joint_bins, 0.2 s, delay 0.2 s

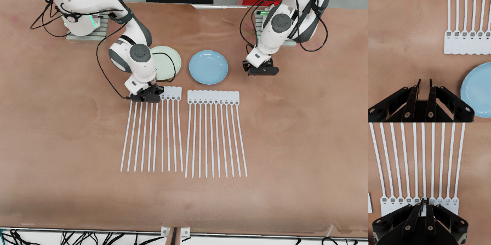R joints 29 29 15 -123 -17 150 57, 397 -134 22, -1 -2 -100, -2 -100 2, 11. L joints -20 -1 -12 -169 -4 167 -29, 269 359 41, -1 0 -100, -1 -100 0, 27. Camera 860 20 1022, -31 1 -95, -2 100 1

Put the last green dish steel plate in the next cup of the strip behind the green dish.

129 128 127 128 129 128 127 32 128 128 128 128 128 128 128 77
